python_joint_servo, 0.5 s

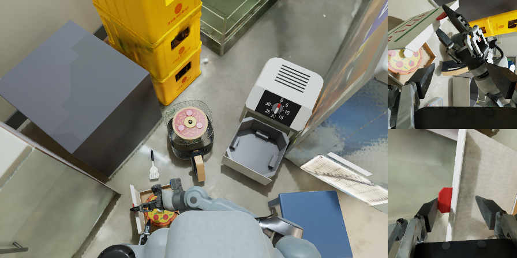R joints -50 76 -38 95 87 -34 15, 181 293 247, -10 88 -47, 31 -42 -85, 60. L joints 153 -63 -23 -125 -95 -24 29, 107 226 310, 88 -6 -47, 45 -23 86, 79. Camera 74 31 1449, 37 2 -93, 2 -100 -1
right.servo_j([-0.881, 1.333, -0.657, 1.659, 1.520, -0.602, 0.255])
right.gripper.move(0.060)
left.servo_j([2.668, -1.098, -0.406, -2.180, -1.660, -0.426, 0.501])
left.gripper.move(0.079)

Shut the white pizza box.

right.servo_j([-0.799, 1.166, -0.700, 1.741, 1.618, -0.574, 0.252])
right.gripper.move(0.047)
left.gripper.move(0.080)
